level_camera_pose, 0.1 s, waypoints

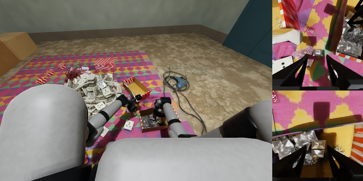R 180 727 405, 0 99 14, 100 0 3, 60. L -18 687 460, 39 90 20, 46 0 -89, 55. Base. Camera 765, 0 72 70, 100 1 0
R545682351500599514600500503060 L495672365539590520546500411055 B500500500

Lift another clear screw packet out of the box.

R545685350500599513600500503061
